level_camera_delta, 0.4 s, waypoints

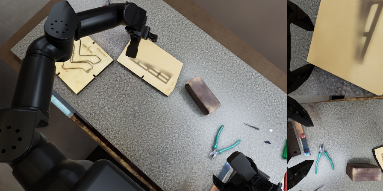R 310 799 -105, -15 97 21, 78 -1 62, 103. L 1 927 526, 11 94 33, -94 -1 33, 103. Camera 930, 0 98 22, 100 0 0

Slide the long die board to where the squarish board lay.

R500500500 L488503434492505502499
